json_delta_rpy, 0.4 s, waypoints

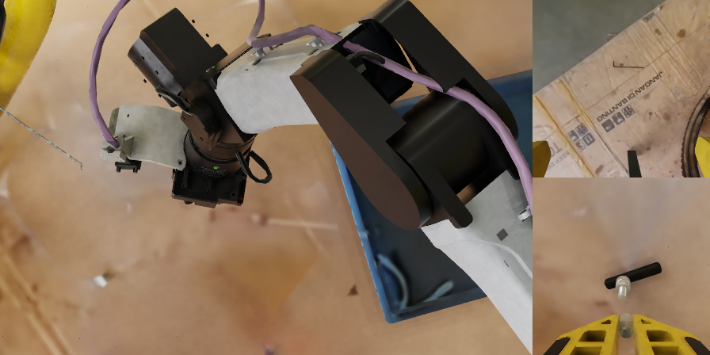R 313 -205 50, -3 -4 -100, 99 -17 -3, 8. L 275 503 658, 45 -1 -89, 1 -100 2, 94. Camera -9 2 1289, 25 -21 -95, -2 -98 21

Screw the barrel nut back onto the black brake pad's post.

{"right": {"position": {"x": 0.1, "y": 7.8, "z": 1.0}, "rotation": {"roll": 1.8, "pitch": -1.4, "yaw": 5.4}, "grip": 0.00}, "left": {"position": {"x": 0.0, "y": 0.0, "z": 0.1}}}
